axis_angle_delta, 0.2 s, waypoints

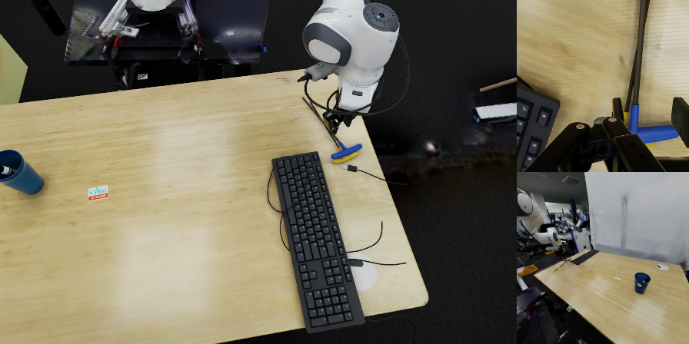R 478 550 72, 0 1 -100, -49 87 1, 44. Camera 995 311 820, -45 1 -89, 2 100 1

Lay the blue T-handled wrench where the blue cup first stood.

position: 0.5 0.1 -1.8; rotation: -0.55 0.21 -0.81 1.8; gripper: 4.4
